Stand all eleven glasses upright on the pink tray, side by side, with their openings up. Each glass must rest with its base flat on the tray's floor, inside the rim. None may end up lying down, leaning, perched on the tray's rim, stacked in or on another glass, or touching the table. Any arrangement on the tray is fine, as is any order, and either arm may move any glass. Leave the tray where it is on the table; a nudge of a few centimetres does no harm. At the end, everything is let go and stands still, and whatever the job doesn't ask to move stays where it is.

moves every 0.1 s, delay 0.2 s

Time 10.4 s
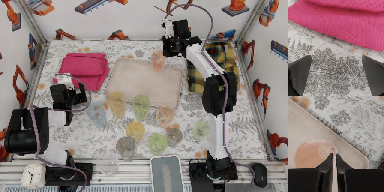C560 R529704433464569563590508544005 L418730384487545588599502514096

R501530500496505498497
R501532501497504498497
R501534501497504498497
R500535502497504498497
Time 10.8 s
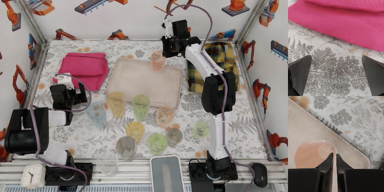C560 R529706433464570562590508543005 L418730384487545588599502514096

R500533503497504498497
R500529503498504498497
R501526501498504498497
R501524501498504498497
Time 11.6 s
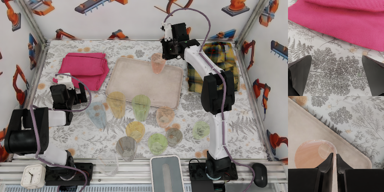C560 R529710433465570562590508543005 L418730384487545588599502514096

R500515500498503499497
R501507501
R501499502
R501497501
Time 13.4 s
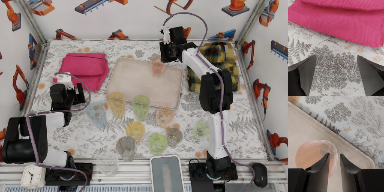C560 R529715433468572561592507539019 L420726382492546588600501509074

R505449478 L532476487493518500478
R506460465498500499500 L532476486493517500486
R507474452496501499500 L532476486494516500479
R506484447496501499500 L533476485495515500486
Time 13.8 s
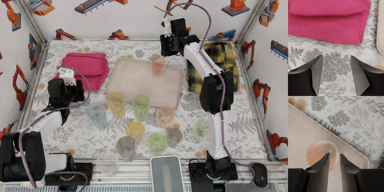C560 R529704433468571563592507539019 L428716380505549587600500494048

R506491446496502499500 L533476485495515500491
R506494450498502499500 L533475485496514500500
R505493455500503499505 L533474486497513501500
R504491458502503499505 L533475485497512501500
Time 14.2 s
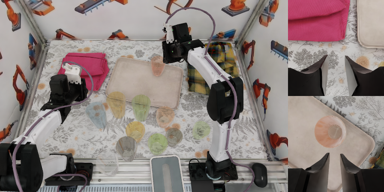C560 R531702418469575558592508539019 L437710377517552583598498481030

R504490460502503500505 L532475485497510501500
R505491460502503500500 L529474485498508501500
R506493460502503500500 L527473485498506500500
R506495458502503500500 L525473486499504500500
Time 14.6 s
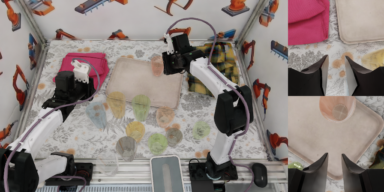C560 R531704404471578556592508538025 L447704374528555579595498468030

R505496458502503500505 L525474486499502500500
R506497458502503500505 L525476485
R506498459501504500500 L525483484499499500500
R507499459501504500500 L524489484
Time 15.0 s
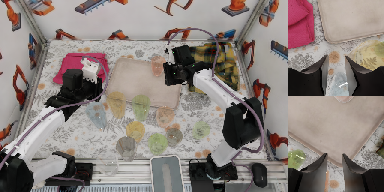C560 R532705390472579555593508537029 L458698370535556575591497459030

R508500459501504499500 L512491490500496500500
R509502458500504499500 L502490496501495500500
R508500471500503499500 L494490501502494500500
R508500473500504499500 L494489501502495500500
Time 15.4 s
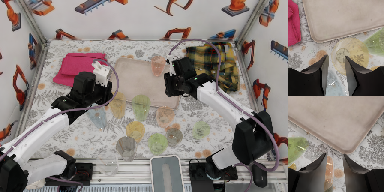C560 R533706377473579555593508535030 L467697365538558572590497456030

R509502472499504498500 L495489501502496500500
R510505467498503498500 L495489501502496499500
R510503475498503498500 L497489501502497499500
R511504478498503498500 L499490501
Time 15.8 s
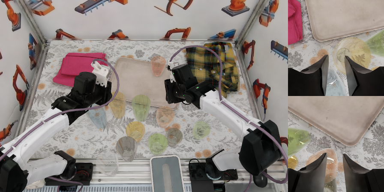C560 R533706370473579556594508534030 L466697365535558573591497459030

R511506479497503497500 L499495501
R511508478497502497500
R511506479498502497500
R511505481498502497500
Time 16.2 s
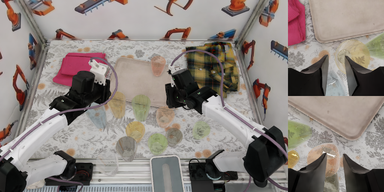C560 R533707365473579555594509533030 L465694365533556575592497461030

R511505481498502497500
R511506482498502497500
R511506482498502497500
R510505485498502497500
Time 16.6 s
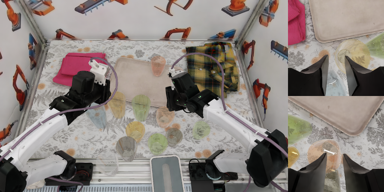C560 R533708362473579555594509533030 L465695365533557575592497461030

R510504488498502497500
R510504490498502497500
R510504490498501497500
R510504490498501497500
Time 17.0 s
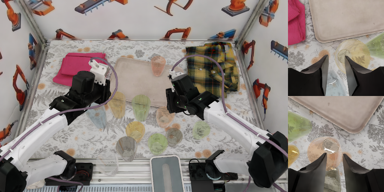C560 R534708361474579555594509532030 L465695365533557575592497461030

R510504490498501497500
R508503491
R506502494
R503501497
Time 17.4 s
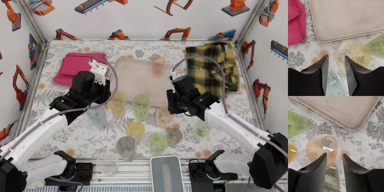C560 R535709359475580555595508531030 L465695365533557575592497461030

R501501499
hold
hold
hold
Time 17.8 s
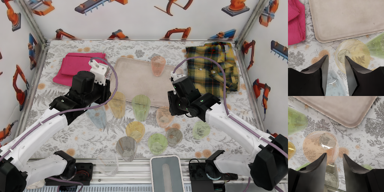C560 R536709358477581554595507531030 L465695365533557575592497461030

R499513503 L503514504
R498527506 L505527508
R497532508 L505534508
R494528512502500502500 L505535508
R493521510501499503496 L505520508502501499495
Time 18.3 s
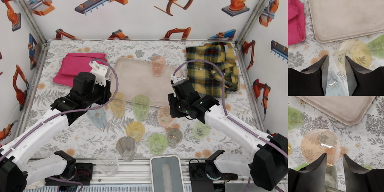C560 R537714357478582553595506530030 L465698365533557575592497461030

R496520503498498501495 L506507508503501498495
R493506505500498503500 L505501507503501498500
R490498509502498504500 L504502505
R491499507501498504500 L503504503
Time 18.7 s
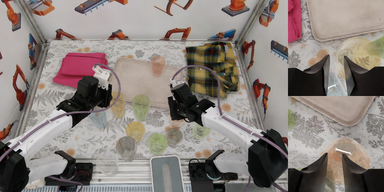C560 R538720358480582553595504530026 L466704366533558575592497462026

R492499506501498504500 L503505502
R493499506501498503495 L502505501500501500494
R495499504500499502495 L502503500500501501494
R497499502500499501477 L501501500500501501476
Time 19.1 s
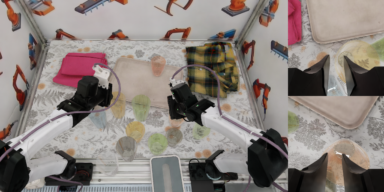C560 R537720359478581554595506530025 L466704367533556576592497462025

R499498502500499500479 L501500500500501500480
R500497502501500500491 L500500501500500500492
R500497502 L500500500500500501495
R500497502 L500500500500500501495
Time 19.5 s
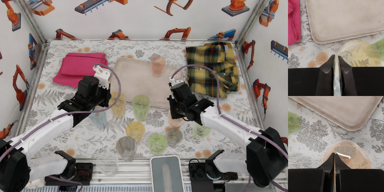C560 R536720359476581554595507531000 L467705367534557575592497461006

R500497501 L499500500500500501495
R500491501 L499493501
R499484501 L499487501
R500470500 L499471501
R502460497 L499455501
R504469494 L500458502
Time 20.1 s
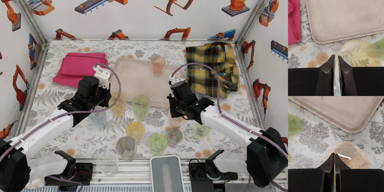C560 R535717361475580555595508531000 L466705367533557575592497461006

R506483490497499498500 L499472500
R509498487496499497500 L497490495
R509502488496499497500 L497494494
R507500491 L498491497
